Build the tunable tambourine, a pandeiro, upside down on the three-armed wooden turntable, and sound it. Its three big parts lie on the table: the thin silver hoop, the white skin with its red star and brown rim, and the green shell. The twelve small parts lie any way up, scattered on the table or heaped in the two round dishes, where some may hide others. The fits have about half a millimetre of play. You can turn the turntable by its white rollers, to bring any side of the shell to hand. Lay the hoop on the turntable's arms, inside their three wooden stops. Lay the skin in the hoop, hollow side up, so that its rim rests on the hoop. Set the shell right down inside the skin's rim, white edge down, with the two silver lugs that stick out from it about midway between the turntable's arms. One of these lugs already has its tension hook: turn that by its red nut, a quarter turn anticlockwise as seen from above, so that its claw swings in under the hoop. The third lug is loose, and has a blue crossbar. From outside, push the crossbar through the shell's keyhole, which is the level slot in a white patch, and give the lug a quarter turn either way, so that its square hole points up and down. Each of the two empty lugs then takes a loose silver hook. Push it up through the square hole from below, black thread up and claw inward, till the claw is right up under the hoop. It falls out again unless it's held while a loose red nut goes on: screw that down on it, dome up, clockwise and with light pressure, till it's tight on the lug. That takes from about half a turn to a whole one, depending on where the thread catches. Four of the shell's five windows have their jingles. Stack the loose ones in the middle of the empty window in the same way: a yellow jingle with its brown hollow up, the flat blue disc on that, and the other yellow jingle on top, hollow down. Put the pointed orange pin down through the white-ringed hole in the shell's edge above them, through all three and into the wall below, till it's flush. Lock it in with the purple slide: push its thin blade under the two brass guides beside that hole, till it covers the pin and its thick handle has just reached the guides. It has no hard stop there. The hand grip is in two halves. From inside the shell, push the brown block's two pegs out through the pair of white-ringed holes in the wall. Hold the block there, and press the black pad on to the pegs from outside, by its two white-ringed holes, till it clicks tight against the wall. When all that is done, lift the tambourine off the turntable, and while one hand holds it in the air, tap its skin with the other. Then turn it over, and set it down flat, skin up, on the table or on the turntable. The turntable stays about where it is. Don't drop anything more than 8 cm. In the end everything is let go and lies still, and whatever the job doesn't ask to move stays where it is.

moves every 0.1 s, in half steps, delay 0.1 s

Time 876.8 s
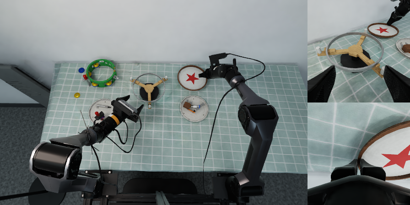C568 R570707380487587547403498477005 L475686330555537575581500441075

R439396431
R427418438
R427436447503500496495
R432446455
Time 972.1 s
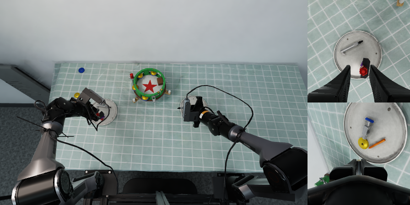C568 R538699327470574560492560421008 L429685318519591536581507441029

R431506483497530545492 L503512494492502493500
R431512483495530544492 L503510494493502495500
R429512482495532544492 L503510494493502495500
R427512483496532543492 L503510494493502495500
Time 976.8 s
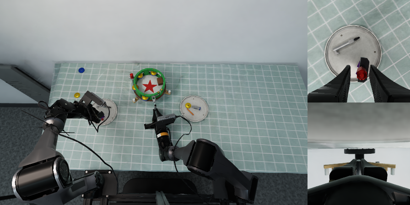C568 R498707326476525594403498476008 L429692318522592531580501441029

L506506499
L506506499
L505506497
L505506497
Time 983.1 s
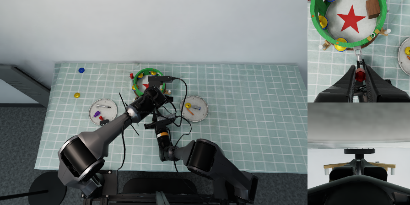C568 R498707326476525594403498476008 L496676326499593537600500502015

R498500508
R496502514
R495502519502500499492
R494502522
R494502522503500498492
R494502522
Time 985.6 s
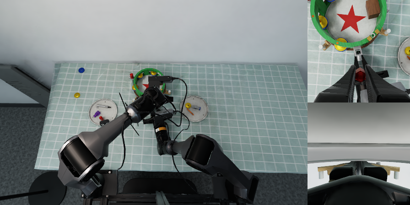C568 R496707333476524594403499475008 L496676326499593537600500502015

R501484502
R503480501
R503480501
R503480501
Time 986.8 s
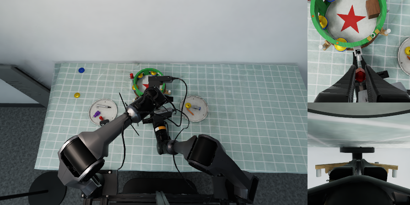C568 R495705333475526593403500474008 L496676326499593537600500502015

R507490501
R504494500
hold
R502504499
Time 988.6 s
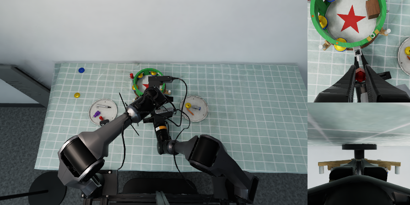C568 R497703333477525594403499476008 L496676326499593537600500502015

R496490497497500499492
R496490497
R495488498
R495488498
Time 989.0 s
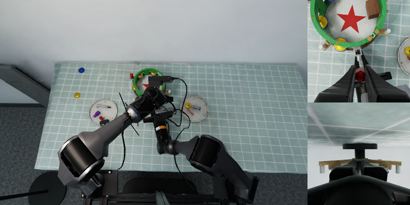C568 R497703333477526594403499477008 L496676326499593537600500502015

R495488498
R495486498
R493486499
R495484498
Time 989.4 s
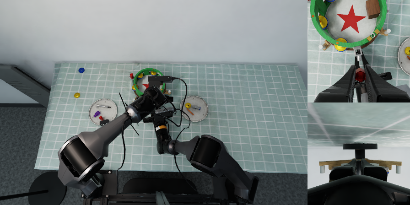C568 R497703333477527594403499477008 L496676326499593537600500502015

R495484498
R493484499
R495484498
R496484500504498500492
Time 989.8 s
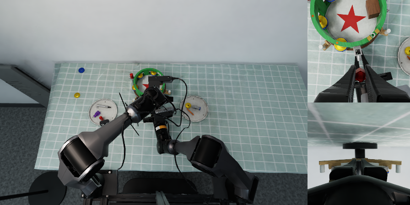C568 R497703333477527594403499477008 L496676326499593537600500502015

R494482501
R495482503
R495482503505498502492
R495482503508500502492
R496480505508500502492
R496478505508498502492
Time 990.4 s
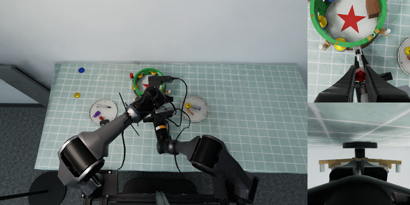C568 R497702333477527594403499477008 L496676326499593537600500502015

R495480503506498503492
R495480503505498502492
R495478503505500502492
R495478503505498502492
R495478503505498502492
R495476503505500502492
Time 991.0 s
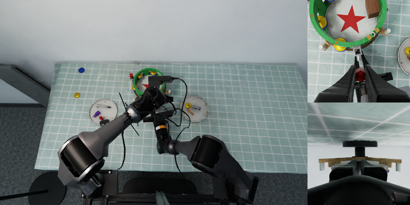C568 R497701333477526594403499477008 L496676326499593537600500502015

R495478503
R495478503
R500500500500500500492
hold
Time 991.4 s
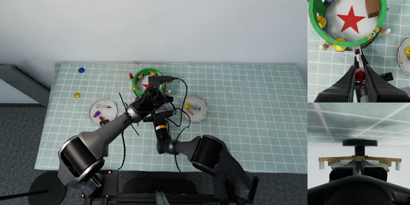C568 R497701333477526594403500477008 L496676326499593537600500502015

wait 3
R500502500
R499502498
R499504498
R499506498500498500492
R499508498
R499508498
R499510498503496501492
R497510499
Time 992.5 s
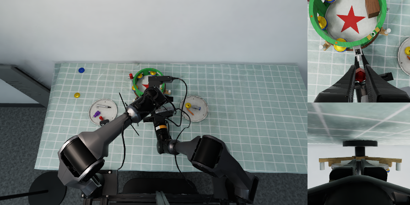C568 R497701333477526594403499477008 L496676326499593537600500502015

R497508499
R497506499
R497506499
R497506499
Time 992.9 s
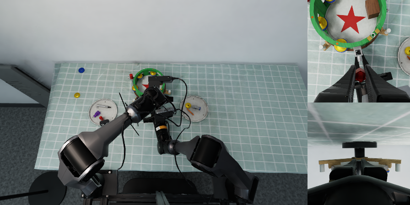C568 R497702333476525594403498476008 L496676326499593537600500502015

R497506499
R497506499
R497506499
R497504499
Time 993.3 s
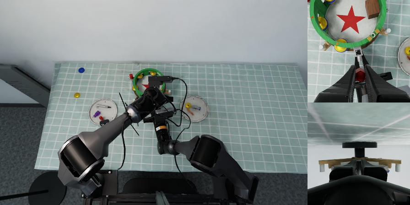C568 R497703333476525594403498476008 L496676326499593537600500502015

hold
hold
R500504500
R500504500
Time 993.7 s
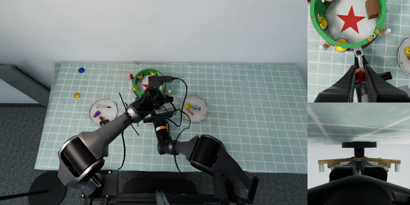C568 R497703333476524594403499475008 L496676326499593537600500502015

hold
R499502498
hold
R499500498
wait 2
R499498498
hold
R499498498
R500496500
R500496500
R500494500
R500494500
R500492500
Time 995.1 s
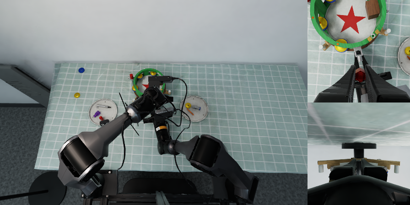C568 R497703333476525594403500475008 L496676326499593537600500502015

R501492502
R501492502
R501492502
R501494502
R501494502
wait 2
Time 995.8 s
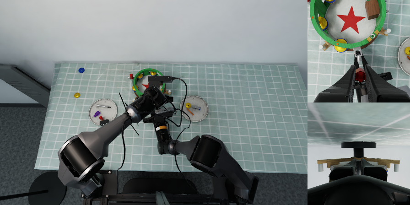C568 R496702333475525594403499475008 L496676326499593537600500502015

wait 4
R500498500
hold
hold
R500496500
hold
hold
hold
R500498500
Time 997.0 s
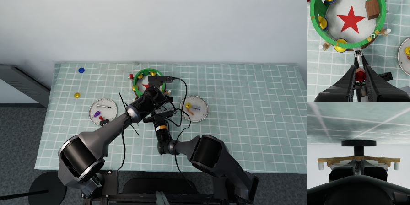C568 R497701333476524594403499475008 L496676326499593537600500502015

hold
hold
R500500500
R500500500
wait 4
R500498500
hold
R500498500
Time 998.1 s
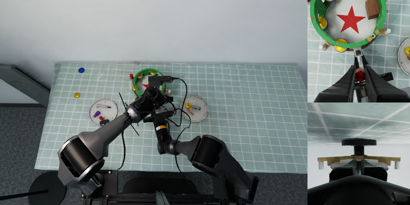C568 R497701333476524594403499475008 L496676326499593537600500502015

R500496500503498501492
hold
R501496502
R499494503
R499494503504500503492
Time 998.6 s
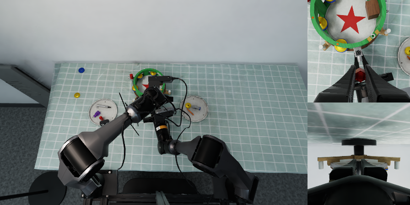C568 R497701333475525594403499475008 L496676326499593537600500502015

R499492503
R499492503
R499492503
R499492503
R499490503
R499490503
R499488503
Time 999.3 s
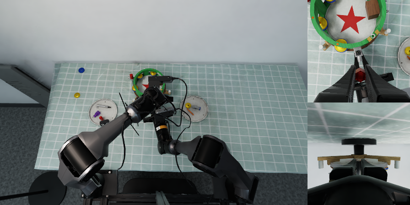C568 R497700333475524594403499475008 L496676326499593537600500502015

R501490502
R501494502
R501494502
R500500500500500500492
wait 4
R498500501504500500492
hold
R499498503
R498496501
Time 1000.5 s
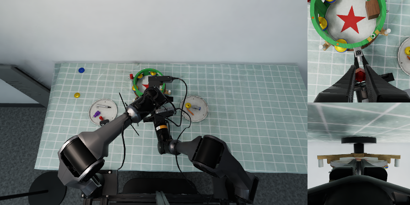C568 R497699333475524594403499475008 L496676326499593537600500502015

R498496501
R498494501
R498494501
R498494501
R498494501
R498494501
R498494501
R498496501
hold
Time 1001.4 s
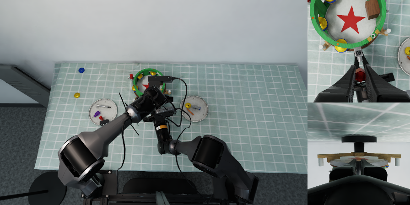C568 R497699333475523594403499475008 L496676326499593537600500502015

hold
L497500511500492500490
L496500523502484499490
L494498531502478499490
L493502533501476502490
L491504525501480502490
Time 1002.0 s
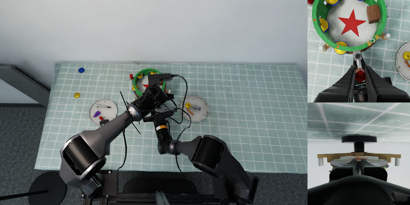C568 R497699333475522594403499475008 L497675328498592538600499508015

L494504522501482502490
L493504520501484502490
L494504522501484502490
L493504520499486503490
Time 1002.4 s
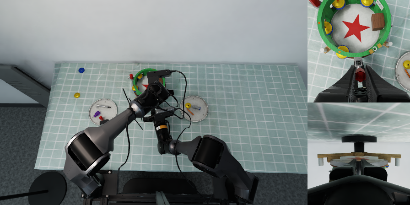C568 R497699333475522594403499475008 L496675331495592539599499517015

L494508517499488503490
L494512515499490503490
L494512510499492503490
L495508507
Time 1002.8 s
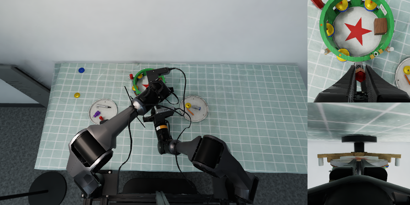C568 R497699333475522594403499475008 L496675333492592539598499522015

L497506506
L497504506
L497504506
L496504505
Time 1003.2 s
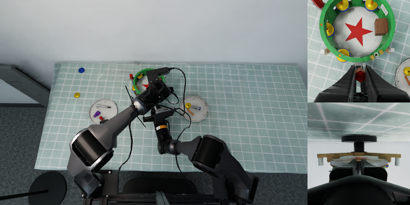C568 R497699333475522594403499475008 L496676334492592539597499523015

L497504504
hold
hold
hold
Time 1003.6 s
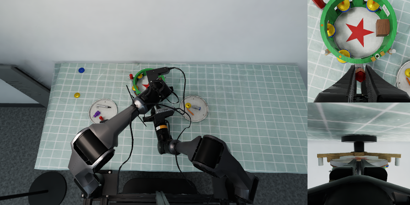C568 R497699333475522594403499475008 L495676334491592538597500524015

hold
L498500501
L498502501
L498504501
L498506501
L498508501
L500510500
L500510500
L502512499
L502514499
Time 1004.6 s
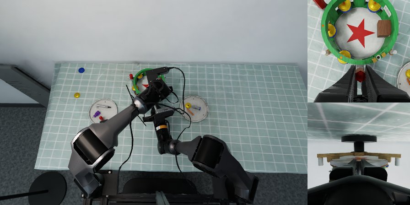C568 R497699333475522594403499475008 L495677335490592538597500524015

L502514499
L502514499
L502514499
L502514499
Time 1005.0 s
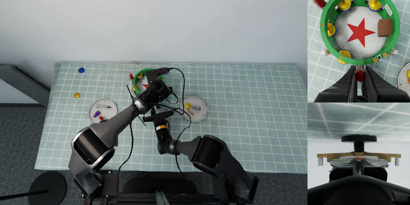C568 R497699333475522594403499475008 L495678335490592538597500524015

L502512499
L502514499
L503512501
L503512501
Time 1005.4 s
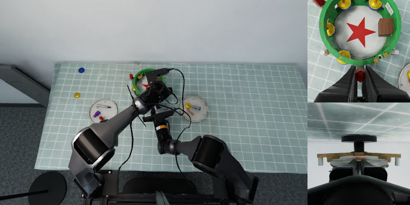C568 R497699333475522594403499475008 L494679335490592538597500524015

L502510499
L502508499
L502508499
L502508499
L502508499
L500500500
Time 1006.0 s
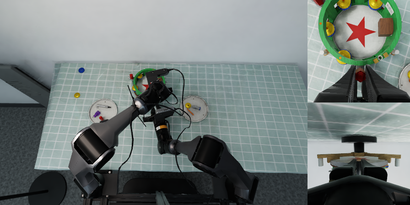C568 R497699333475522594403499475008 L495679335490592538597500524015

L500500500
hold
hold
L500502500500514500490
L502504499502528499490
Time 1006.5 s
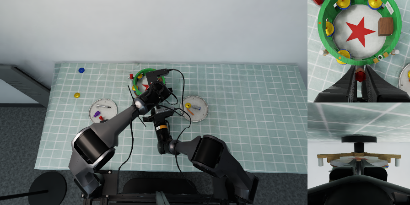C568 R497699333475522594403499475008 L495680335491592539597500524015

L502504499502538499490
L502504499500542500490
L503504496500542500490
L503504496498544501490
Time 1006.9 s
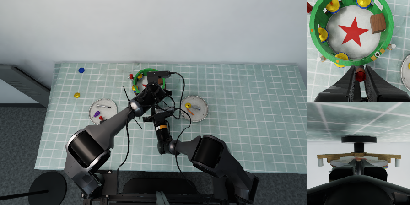C568 R497699333475522594403499475008 L495680335498591541600500505015

L503504496498544501490
L503504496498544501490
L503504496498542501490
L503506498498542501490
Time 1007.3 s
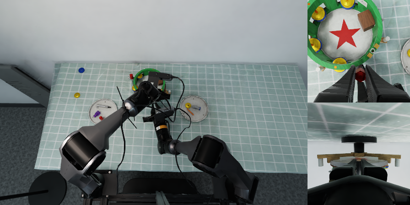C568 R497699333475522594403499475008 L496680335508591540598500481015

L503506498498542501490
L503506498499544498490
L502504499499544498490
L502504499500544500490
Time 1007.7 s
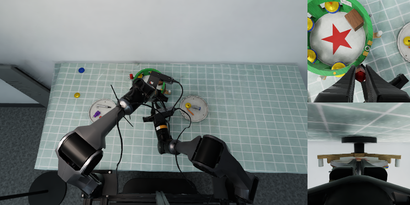C568 R497699333475523594403499475008 L496680335517591537591500458015

L501506497500544500490
L501506497500544500490
L501506497500544500490
L500506496498544501490
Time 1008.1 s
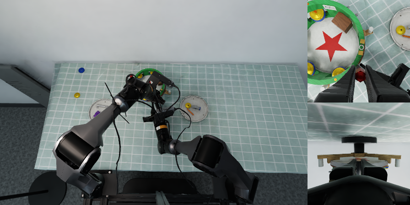C568 R497699333475523594403499475008 L497680334525591532578500438015

L500506496498542501490
L500506496498544501490
L500506496497544502490
L500506496497544502490
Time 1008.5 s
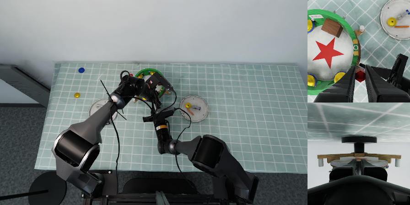C568 R497699333475523594403499475008 L497680334532591527562501421015

L500506496497544502490
L500506496497544502490
L500506496497544499490
L500506496497544499490
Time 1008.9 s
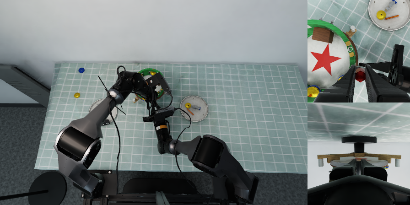C568 R497699333475523594403499475008 L497680334537591518541501409015

L500504496497546499490
L498504497498546501490
L498504497498532501490
L499504498497516499490
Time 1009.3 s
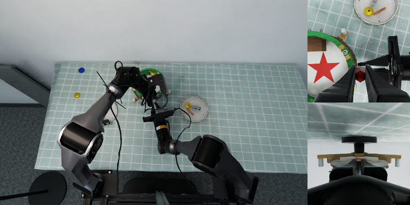C568 R497699333475523594403499475008 L497680333540591509519501402015

L497504499497506499490
L497504499
L497504499
L497504499
L498504501
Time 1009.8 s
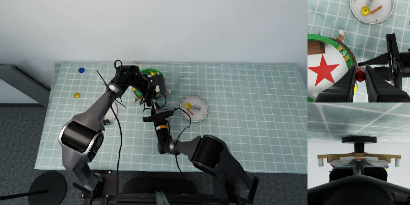C568 R497699333475523594403499475008 L497680333541591507515501401015

L500504500
hold
hold
hold
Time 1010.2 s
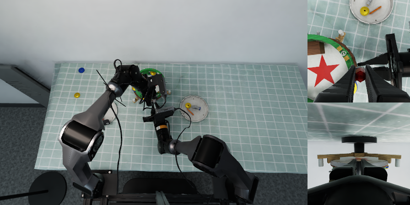C568 R497699333475523594403499475008 L497680333541591506514501401015

R500502500
R500504500
R502508499
R502510499
R502508499
R502508499
R502506499 L499498498500500500514
R502506499 L499498498500500500512
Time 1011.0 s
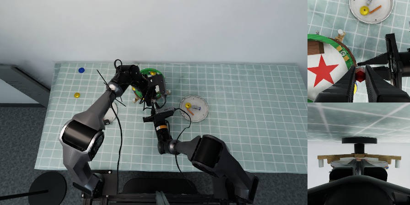C568 R497700333476523594403500475008 L497681333541591506514500401015

R500506500 L500500500500500500509
R499514498 L503492498
R499512498 L505486497
R499512498 L503486498
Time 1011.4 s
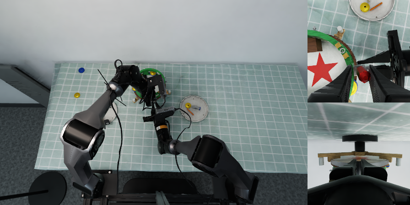C568 R497699334476521595403500475008 L496683333540592505515499401026

R499512498 L502490499503486496500
R499510498 L500494500503472496500
R499510498 L499496503501458497500
R499508498 L503496505501452497500
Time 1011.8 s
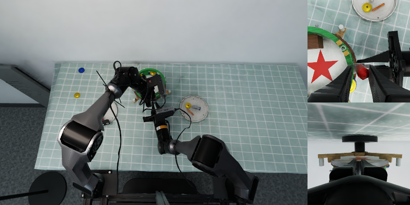C568 R497699334476521595403499475008 L496682333540591508522499402026

R499508498 L505496504501450497500
R499506498 L503494505501450497500
R499506498 L503494505501452497500
R500506500 L503492505503452498500
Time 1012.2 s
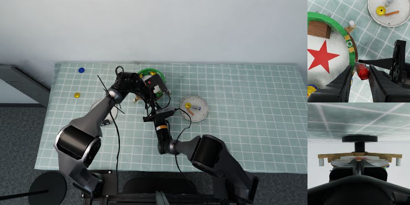C568 R497699334476521595403499476008 L496683333536592518546499411026

R499506498 L503492505503452498500
R499506498 L503492505503450498500
R500506500 L503494505503450496500
R500504500 L503492505503450496500
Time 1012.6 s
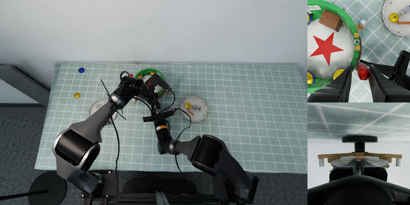C568 R497699334476521595403499475008 L495683333529592527568500426026

L503492505503452496500
L503492505503452496500
L503492505503452496500
L502492503503452496500
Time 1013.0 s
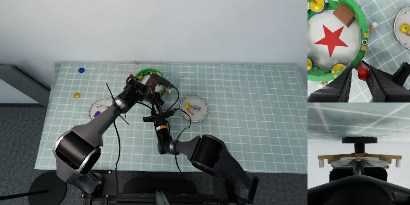C568 R497700334476522595403499475008 L495683333521592533584500446026

L504492503503452496500
L503492505503452496500
L502492503501452497500
L503492505501452497500
